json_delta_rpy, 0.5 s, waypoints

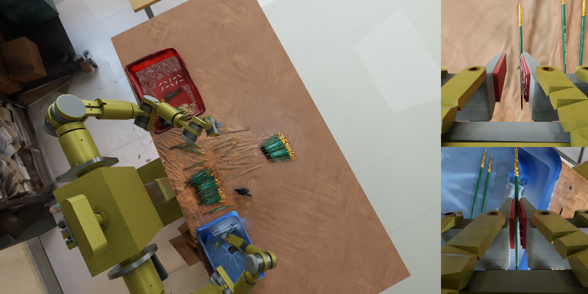R 273 -370 95, -43 19 -88, -30 89 34, 4. L 504 157 53, 21 -4 -98, -19 -98 0, 16. Camera 426 -26 1287, 4 7 -100, 89 -46 0

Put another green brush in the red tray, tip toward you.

{"right": {"position": {"x": -6.8, "y": -7.3, "z": -3.2}, "rotation": {"roll": -2.9, "pitch": 1.3, "yaw": -4.0}, "grip": 0.00}, "left": {"position": {"x": 2.4, "y": -7.5, "z": -9.9}, "rotation": {"roll": 0.2, "pitch": 0.4, "yaw": 1.3}, "grip": 0.22}}
